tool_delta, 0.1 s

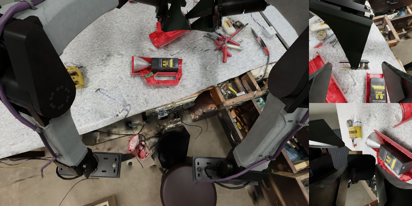R 110 362 396, -89 39 26, 40 92 1, 42. L 83 329 388, 96 29 5, 5 1 -100, 86. Camera 543, -2 95 31, 100 2 0

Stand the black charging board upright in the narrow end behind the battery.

R498496501502499499458 L495495511500499502501
